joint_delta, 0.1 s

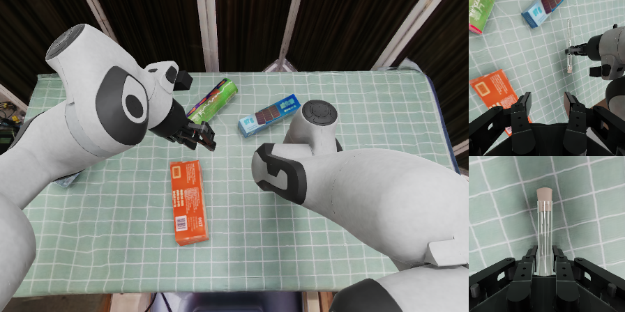R joints 24 23 -13 -132 11 152 148, 511 -170 30, -2 -1 -100, 21 98 -1, 19. L joints 14 -3 -23 -130 -36 123 -20, 487 72 253, -5 -47 -88, -22 -86 47, 46. Camera 233 2 844, 36 -1 -93, 2 -100 2

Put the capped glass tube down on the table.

R510523495513513523495481 L503489500491498496507501
